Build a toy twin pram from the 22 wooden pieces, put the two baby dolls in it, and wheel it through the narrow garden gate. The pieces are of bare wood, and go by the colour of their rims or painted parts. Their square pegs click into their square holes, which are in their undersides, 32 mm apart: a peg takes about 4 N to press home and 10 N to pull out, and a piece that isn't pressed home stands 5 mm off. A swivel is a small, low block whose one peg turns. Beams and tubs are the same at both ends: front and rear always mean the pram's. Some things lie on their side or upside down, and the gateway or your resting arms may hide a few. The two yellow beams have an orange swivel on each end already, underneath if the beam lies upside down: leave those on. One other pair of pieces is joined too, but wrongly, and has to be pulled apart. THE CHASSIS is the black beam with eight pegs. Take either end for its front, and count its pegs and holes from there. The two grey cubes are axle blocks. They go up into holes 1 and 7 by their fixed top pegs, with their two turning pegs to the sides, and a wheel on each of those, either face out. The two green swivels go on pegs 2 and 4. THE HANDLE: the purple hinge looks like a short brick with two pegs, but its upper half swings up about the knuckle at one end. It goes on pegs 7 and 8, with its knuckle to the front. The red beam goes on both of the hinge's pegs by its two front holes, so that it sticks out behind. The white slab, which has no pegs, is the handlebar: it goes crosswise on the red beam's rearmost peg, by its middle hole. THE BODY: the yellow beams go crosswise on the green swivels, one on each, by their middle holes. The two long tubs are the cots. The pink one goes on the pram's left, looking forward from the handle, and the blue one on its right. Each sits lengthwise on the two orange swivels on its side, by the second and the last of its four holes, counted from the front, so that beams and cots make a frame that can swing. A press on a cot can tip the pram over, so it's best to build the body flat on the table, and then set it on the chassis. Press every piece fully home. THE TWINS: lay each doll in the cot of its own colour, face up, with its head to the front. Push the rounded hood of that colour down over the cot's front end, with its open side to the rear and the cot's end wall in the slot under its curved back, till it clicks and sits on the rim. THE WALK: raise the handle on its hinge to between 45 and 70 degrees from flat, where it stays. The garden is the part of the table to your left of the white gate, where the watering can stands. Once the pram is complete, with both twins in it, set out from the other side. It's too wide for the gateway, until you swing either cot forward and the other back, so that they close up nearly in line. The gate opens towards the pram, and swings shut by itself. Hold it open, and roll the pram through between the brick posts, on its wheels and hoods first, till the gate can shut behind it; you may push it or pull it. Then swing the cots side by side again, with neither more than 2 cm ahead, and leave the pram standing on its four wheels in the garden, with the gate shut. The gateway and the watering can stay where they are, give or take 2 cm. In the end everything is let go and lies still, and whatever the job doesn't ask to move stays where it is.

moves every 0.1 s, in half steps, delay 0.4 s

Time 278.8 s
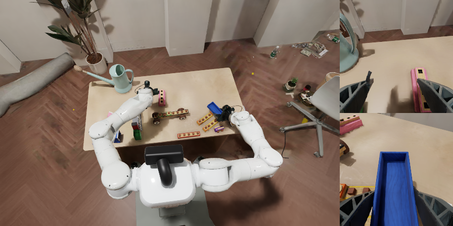C562 R577806415455567560580499560052e608727306 L457783448499571571600500501069e409728342

R500504498
R500506498
R500506498
R500506498
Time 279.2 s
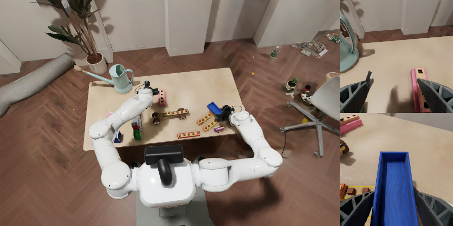C562 R577806415455566560580499561052e608728306 L457783448499571571600500501069e409728342

R500506500
R500506498
R500504496
R502504494
R502504496
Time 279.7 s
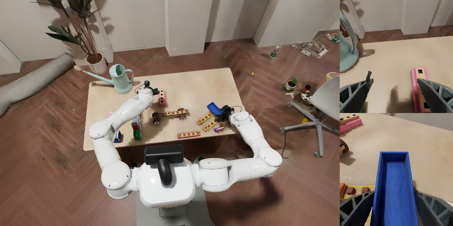C562 R577807415455566560580499560052e608728306 L457783448499571571600500501069e409728342

R502502496
R502502496
R502504496
R500504496
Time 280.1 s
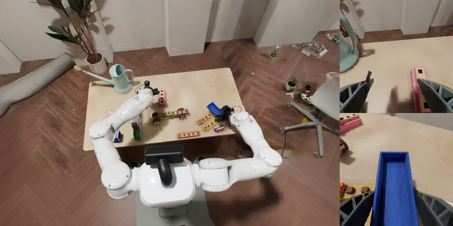C562 R577807415455566560580499561052e608728306 L457783448499571571600500501069e409728342

R500504498
hold
R500502500
hold
R500502500
R500504502
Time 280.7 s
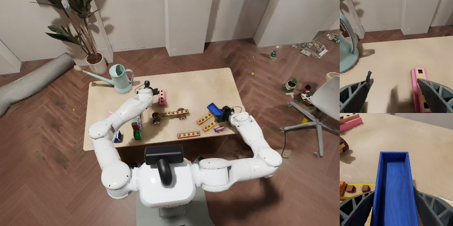C562 R577808414455567559580500561052e608728306 L457783448499571571600500501069e409728342

R500506500
hold
hold
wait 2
R498504500
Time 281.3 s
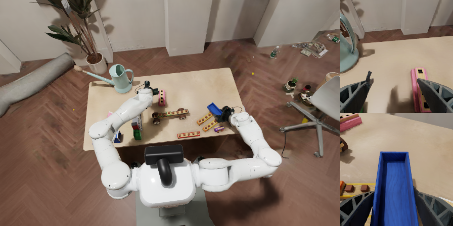C562 R577808415455566560580499560052e608728306 L457783448499571571600500501069e409728342

R496504500
R498506498
R498508496
R498510496
R498512494
R498514494
R500516494
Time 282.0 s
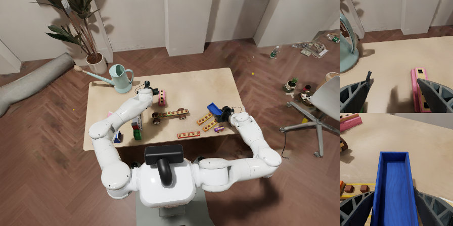C562 R577808415455566560580499561052e608729306 L457783448499571571600500501069e409728342

R500518494
R500518494
R501518492
R501518490
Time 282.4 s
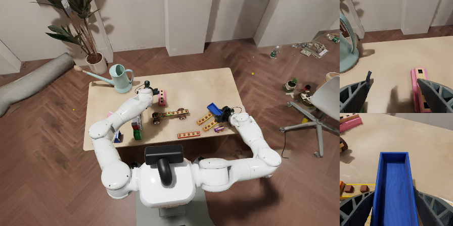C562 R577809415455566560580499561052e607729306 L457783448499571571600500501069e409728342

R500500500500500500490
hold
hold
hold
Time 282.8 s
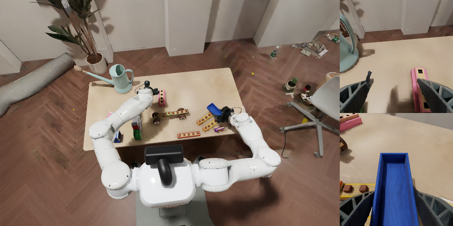C562 R577809415454565561579499561052e607729306 L457783448499571571600500501069e409728342

hold
hold
R500502496
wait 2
R500506494
R501508488
R501510488
R501514488
R501514488
R503516486
R503516488
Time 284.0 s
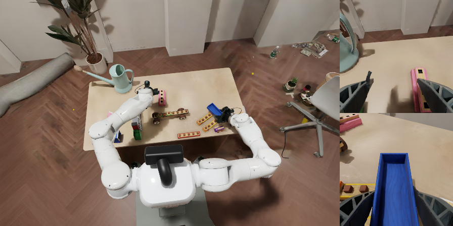C562 R577809415455565561580499560052e607729306 L457783448499571571600500501069e409728342

R503518488
R503522488
R503524488
R503526486494502498490
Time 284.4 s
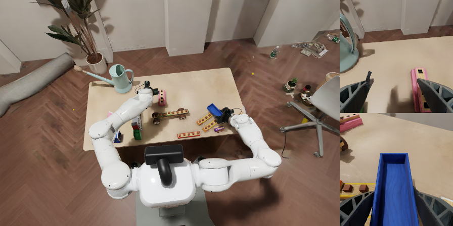C562 R577810414454564562579498561052e608729306 L457783448499571571600500501069e409728342

R503528484494502498490
R503528484494500498490
R503530482494500498490
R503532482494500498490
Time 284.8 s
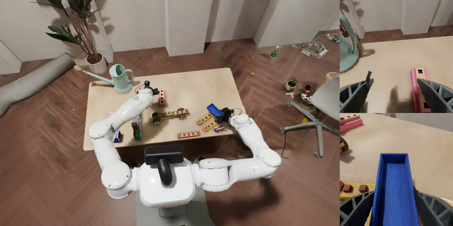C562 R577810414454564562580498561052e607729306 L457783448499571571600500501069e409728342

R503534482492500497490
R505532482492500497490
R505532480492500497490
R505530480492500497490
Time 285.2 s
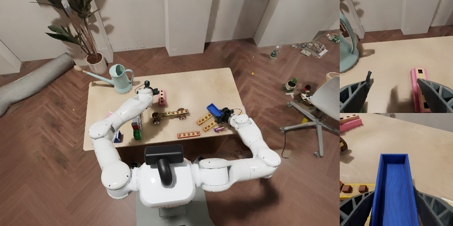C562 R577810415454563563580498560052e607730306 L457783448499571571600500501069e409728342

R505530480492500497490
R505530480492500497490
R505530480492500497490
R505530480492500497490
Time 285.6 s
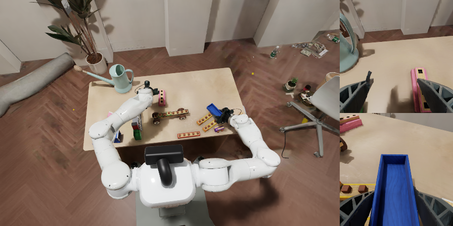C562 R576810415454563562580498561052e607730306 L457783448499571571600500501069e409728342

R505530480492500495490
R505530480492500495516
R505530480492500497516
R503528480494500498514
R500496504
R500494504
R500494504
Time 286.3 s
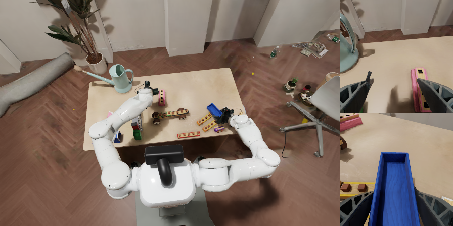C562 R577813413455565561579499561059e607730306 L457783448499571571600500501069e409728342

R500496502
hold
hold
hold
